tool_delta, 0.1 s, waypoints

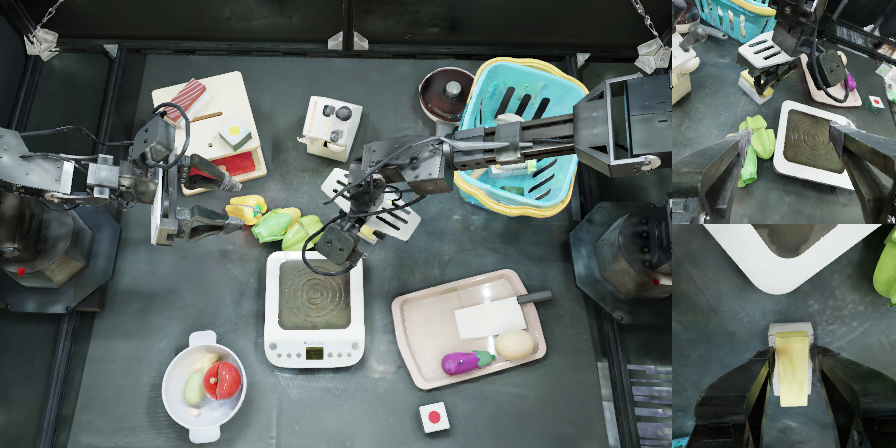R 64 857 337, 0 100 -2, -82 1 57, 24. L -132 715 311, 93 38 4, 16 -32 -93, 60. Camera 895, 1 93 37, 100 -1 0

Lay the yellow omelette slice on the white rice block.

R498497504501499501476 L500500500
